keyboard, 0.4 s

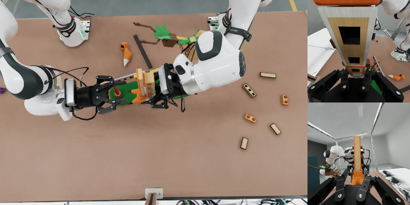R -113 578 254, 98 -16 9, 11 13 -99, 58. L -50 644 263, -82 58 -3, -11 -11 99, 53. Camera 1046, -2 94 34, 100 2 0

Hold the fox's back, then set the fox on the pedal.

R> d11 r1 w1 k1 L> x40
